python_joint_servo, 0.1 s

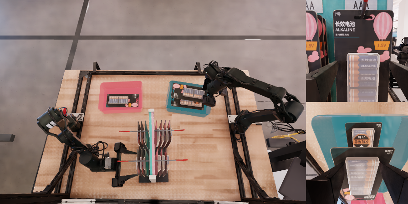R joints -43 72 50 -51 -6 146, 165 -262 119, 13 30 -95, -98 17 -8, 50. L joints -46 110 38 88 -47 12, -218 80 220, 3 -98 21, -100 -3 -1, 79. Camera -312 -7 1026, 42 2 -91, 1 -100 -1
right.servo_j([-0.754, 1.249, 0.871, -0.897, -0.104, 2.551])
right.gripper.move(0.050)
left.servo_j([-0.796, 1.913, 0.664, 1.527, -0.815, 0.211])
left.gripper.move(0.079)

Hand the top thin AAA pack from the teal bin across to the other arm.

right.servo_j([-0.707, 1.237, 0.877, -0.875, -0.043, 2.563])
right.gripper.move(0.008)
left.servo_j([-0.825, 1.886, 0.631, 1.533, -0.842, 0.215])
